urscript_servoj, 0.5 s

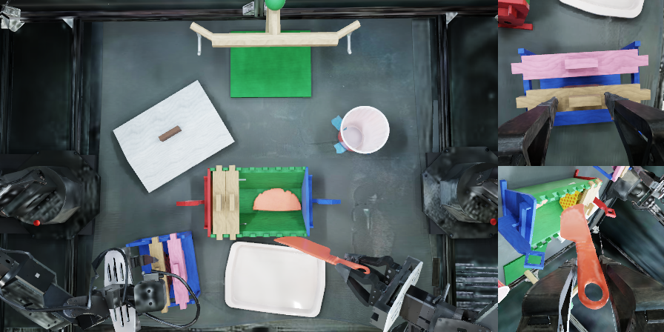R joints 53 -17 40 -64 67 -21, -122 -151 220, 33 78 -53, -37 62 69, 21. L joints -46 -15 42 28 50 -71, -164 210 111, 6 -44 -90, -99 -14 0, 49. Camera 5 0 900, 7 2 -100, -1 -100 -2
servoj([0.9281, -0.3011, 0.6970, -1.1178, 1.1679, -0.3701]) # right
rq_move(170) # right
servoj([-0.8096, -0.2660, 0.7250, 0.4930, 0.8668, -1.2404]) # left
rq_move(59) # left

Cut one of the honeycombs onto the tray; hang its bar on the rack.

rq_move(255) # right
servoj([-0.5541, -0.3131, 0.5884, 0.3425, 0.9214, -0.8316]) # left
rq_move(55) # left
